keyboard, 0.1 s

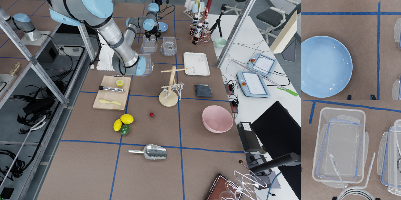R 32 834 1249, 1 98 19, 100 -1 0, 60. L 85 799 1603, 0 100 0, -6 0 -100, 31. Camera 1002, 1 82 57, 100 -1 0

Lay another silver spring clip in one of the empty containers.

R> a5 f4 w15 i1 x16
